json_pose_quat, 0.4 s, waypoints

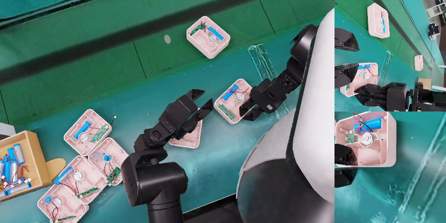R 103 -146 35, 5 34 -94, -99 17 0, 2. L 233 -95 136, -15 -84 -53, -98 18 0, 23. Camera 207 125 943, 11 -15 -98, -80 -60 0
{"right": {"position": [0.103, -0.146, 0.035], "rotation": [0.132, -0.635, 0.753, 0.113], "gripper": 0.002}, "left": {"position": [0.233, -0.095, 0.136], "rotation": [0.373, 0.561, -0.670, 0.312], "gripper": 0.023}}

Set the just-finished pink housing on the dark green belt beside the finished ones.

{"right": {"position": [0.110, -0.146, 0.041], "rotation": [0.131, -0.634, 0.753, 0.117], "gripper": 0.000}, "left": {"position": [0.232, -0.087, 0.139]}}
